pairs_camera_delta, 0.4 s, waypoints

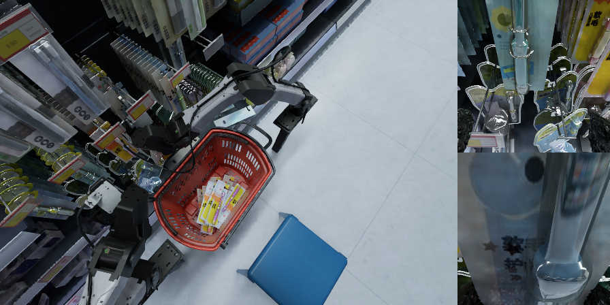R -322 -115 773, -73 -51 45, 65 -73 22, 61. L -333 109 638, -68 -41 61, 67 -69 27, 83. Camera 1239, 0 -36 -93

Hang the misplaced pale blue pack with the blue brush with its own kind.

R: position x=+7 y=+4 z=-20 rotation rx=-1.5 ry=-1.9 rz=+0.0 grip=-41 | L: position x=+0 y=+0 z=+0 rotation rx=-0.1 ry=+0.0 rz=+0.0 grip=+1
